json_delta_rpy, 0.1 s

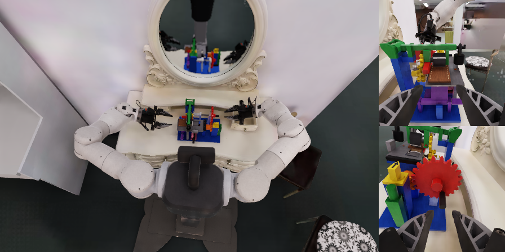R 484 -181 113, 9 86 -50, 99 -1 16, 31. L 405 150 152, 0 -96 -26, -100 1 -1, 51. Camera -199 12 1242, 47 2 -88, 6 -100 1

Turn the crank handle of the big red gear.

{"right": {"grip": 0.36}, "left": {"position": {"x": 0.6, "y": 0.0, "z": 0.1}}}
